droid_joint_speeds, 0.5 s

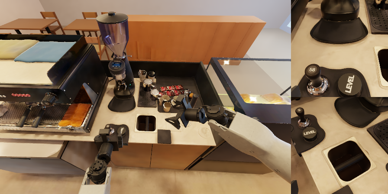R joints -19 -53 40 123 -46 -41 10, 499 -68 311, 45 69 -57, 84 -55 1, 89. L joints -31 3 3 -125 4 25 0, 444 249 203, 93 1 -36, 1 -100 0, 89. Torso joints -41. Base. Camera 157 62 822, 67 0 -75, 0 -100 0

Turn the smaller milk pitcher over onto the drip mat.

[0.00, 0.00, 0.00, 0.00, 0.00, 0.00, 0.00, 0.01, 0.00, 0.00, 0.00, 0.00, 0.00, 0.00, 0.00, 0.01, 0.000, 0.043, -0.013, 0.009]
